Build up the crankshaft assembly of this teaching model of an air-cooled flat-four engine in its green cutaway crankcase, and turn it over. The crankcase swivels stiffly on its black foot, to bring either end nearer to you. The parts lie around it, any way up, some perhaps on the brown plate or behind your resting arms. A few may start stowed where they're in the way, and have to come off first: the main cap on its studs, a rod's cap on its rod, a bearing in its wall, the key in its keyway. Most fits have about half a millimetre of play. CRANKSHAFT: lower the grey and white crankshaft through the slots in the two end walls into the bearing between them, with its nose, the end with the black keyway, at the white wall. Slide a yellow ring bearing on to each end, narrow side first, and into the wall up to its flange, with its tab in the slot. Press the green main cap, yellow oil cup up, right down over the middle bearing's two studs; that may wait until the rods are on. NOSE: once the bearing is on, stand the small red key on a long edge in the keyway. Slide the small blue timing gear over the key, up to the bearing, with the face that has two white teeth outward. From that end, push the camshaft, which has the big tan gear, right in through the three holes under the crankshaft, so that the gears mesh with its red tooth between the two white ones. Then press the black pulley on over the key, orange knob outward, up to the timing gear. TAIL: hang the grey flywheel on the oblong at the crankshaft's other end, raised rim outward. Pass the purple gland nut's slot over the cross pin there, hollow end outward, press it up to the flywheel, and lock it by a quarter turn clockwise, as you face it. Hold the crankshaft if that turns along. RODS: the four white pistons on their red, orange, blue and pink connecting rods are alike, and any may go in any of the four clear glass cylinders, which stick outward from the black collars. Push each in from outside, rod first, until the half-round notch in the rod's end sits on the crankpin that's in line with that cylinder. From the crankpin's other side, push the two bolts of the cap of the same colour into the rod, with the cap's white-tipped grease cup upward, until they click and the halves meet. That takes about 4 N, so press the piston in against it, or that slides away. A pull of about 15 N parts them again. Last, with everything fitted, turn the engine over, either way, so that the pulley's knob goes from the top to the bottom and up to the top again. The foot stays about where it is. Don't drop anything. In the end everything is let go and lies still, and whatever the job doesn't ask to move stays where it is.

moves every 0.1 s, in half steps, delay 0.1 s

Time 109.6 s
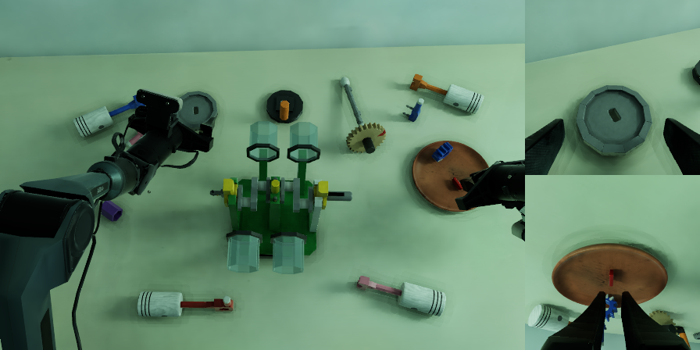C563 R594701346476587542413499452016 L464706386528551581594500467099

R491528523 L508520527502504502500
R492520517 L507514517
R490516514 L506510513
R490516512 L506508513
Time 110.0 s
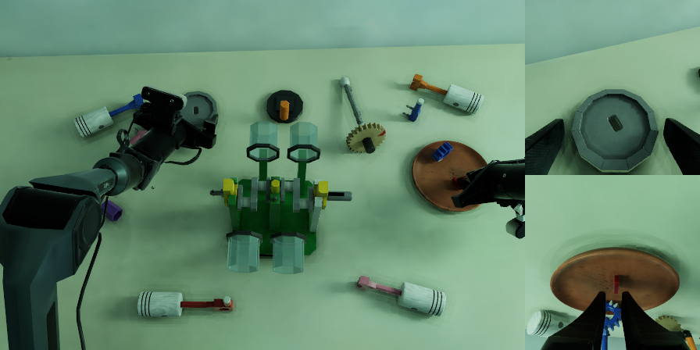C563 R594705349476587543412499453016 L465709390530551581594501465099

R489518510 L506508513
R489518510 L506508513
R491512507 L505508509
R489512510 L505508509
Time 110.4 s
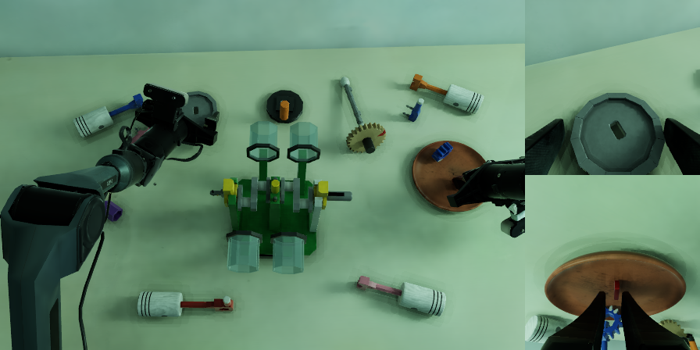C563 R593708350476587543412499453016 L465710392529550581594501466099

R489514510 L505508509
R491512507 L505508509
R493508505 L505504505
R494504503 L504502501
